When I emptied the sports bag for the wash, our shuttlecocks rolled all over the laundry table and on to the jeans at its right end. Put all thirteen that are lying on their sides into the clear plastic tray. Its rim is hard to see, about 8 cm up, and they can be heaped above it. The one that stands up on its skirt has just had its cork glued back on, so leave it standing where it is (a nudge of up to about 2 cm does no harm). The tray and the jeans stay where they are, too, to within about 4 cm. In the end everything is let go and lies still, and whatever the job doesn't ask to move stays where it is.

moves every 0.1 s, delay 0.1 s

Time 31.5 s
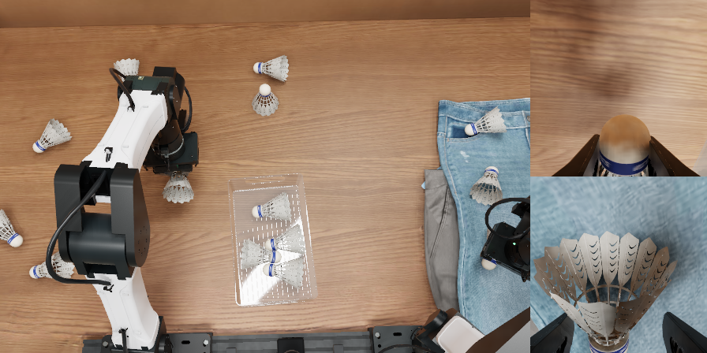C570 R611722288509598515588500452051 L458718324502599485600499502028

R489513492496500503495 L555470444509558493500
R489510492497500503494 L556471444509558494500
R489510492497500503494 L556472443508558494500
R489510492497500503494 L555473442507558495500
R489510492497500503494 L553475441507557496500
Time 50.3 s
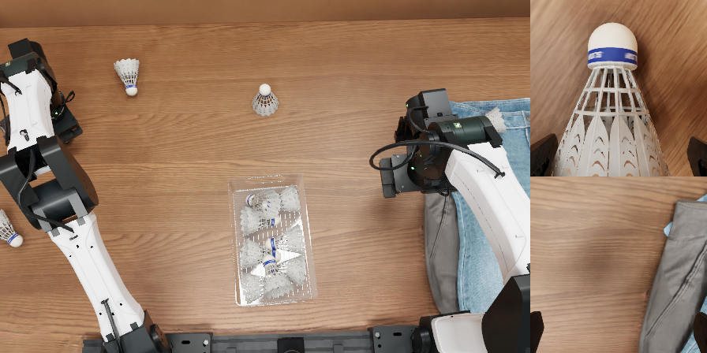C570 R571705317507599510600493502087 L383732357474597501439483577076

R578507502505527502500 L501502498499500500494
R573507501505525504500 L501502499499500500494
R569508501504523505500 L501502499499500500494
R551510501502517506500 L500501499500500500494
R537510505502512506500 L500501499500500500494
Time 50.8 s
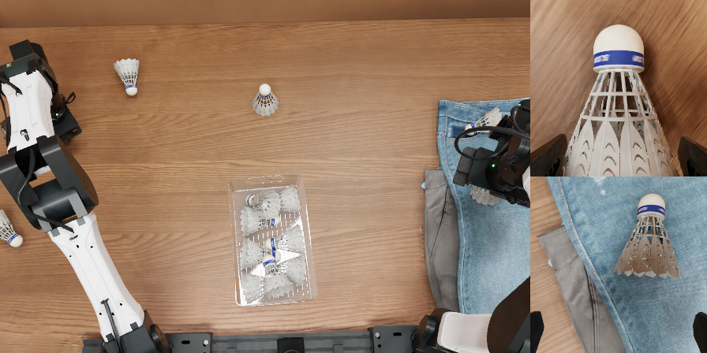C570 R604706317512598516592495461087 L383732356474597500439483577065

R520504509502506505500 L500501499500500500494
R510500510502502503500 L500498501501500500494
R504501510 L500498501501500500494
R503502508 L500498501501500500495
R503502508 L500498501500500500495
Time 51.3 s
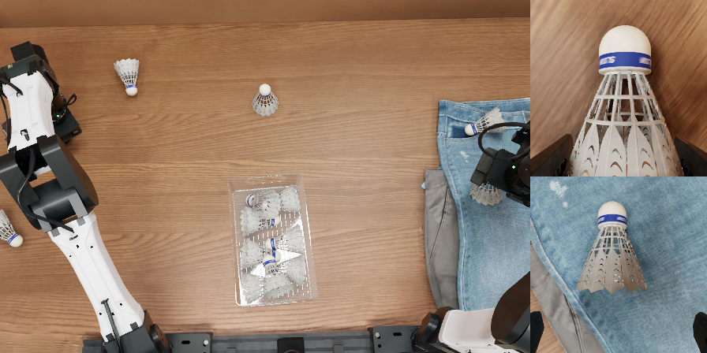C570 R610707317511598516588498453087 L383733356474597500439484578059

R503502508 L500498501500500500507
R503501506 L500498501
R502500504 L499498501
R502499502 L500498501
L500498501
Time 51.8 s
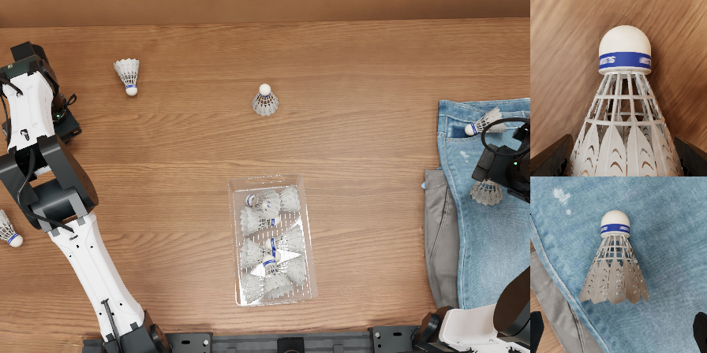C570 R611707318509598517588500453087 L383733356474597500439484578059

L499498502
L499497502
L499497502
L499498502
hold
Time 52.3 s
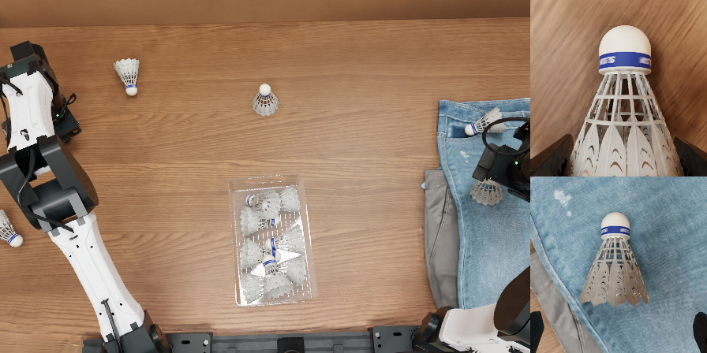C570 R611707319509598517589500454087 L383733356474597500439483577059

hold
hold
L500502499
L500502500
L500502500
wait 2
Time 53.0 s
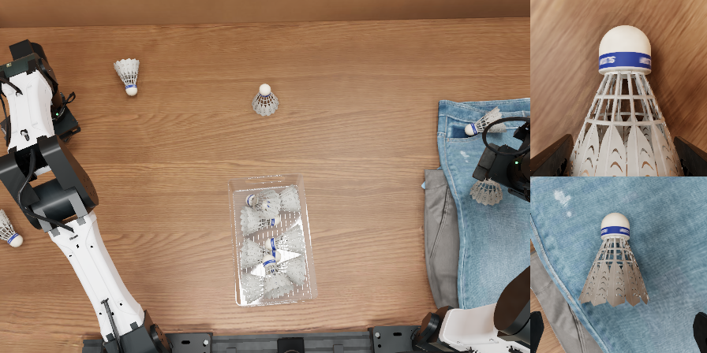C570 R611707319509598517589500453087 L383733357474596501439483577059

hold
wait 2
R499509500 L502487500501500500500
R498516500 L503475499502500501500
R497530499 L514462494501502500500
R494542493497500502500 L525449490501503500500
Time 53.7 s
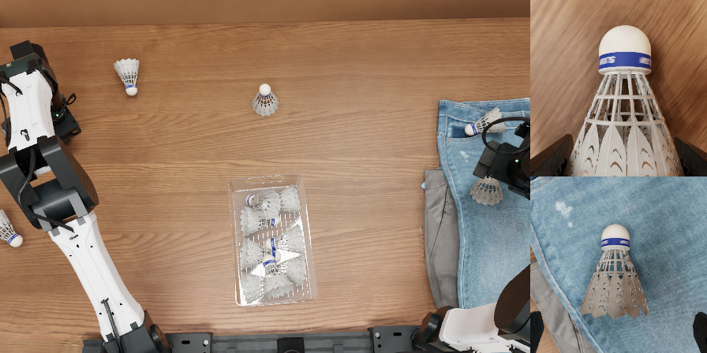C570 R612708321511597520589500453087 L384733355475597498439486578059

R493544490496500503500 L547442481501510498500
R493537491496500503500 L564444474500516496500
R493528492497500502500 L575455466499521493500
R493523492497500502500 L578466463498524491500
R493517491497500502495 L579473461497526489500
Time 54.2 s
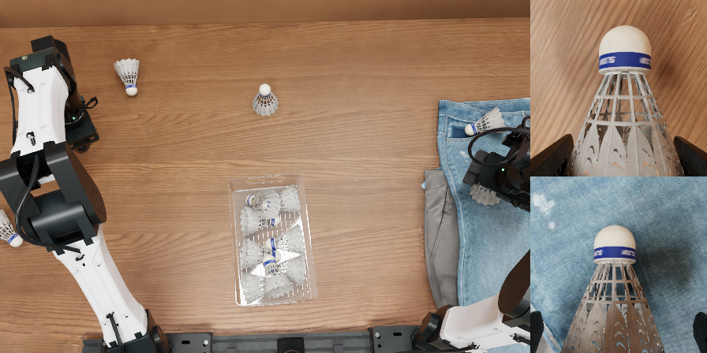C570 R612720321510598519589500454087 L404717344479598495451494587059

R493513492497500502495 L579476461497527489500
R494510493498500501494 L580476460498527488500
R494509493498500501494 L581476457498527488500
R493509492498500501494 L581477456499527487500
R493509492498500502494 L580478455499527487500
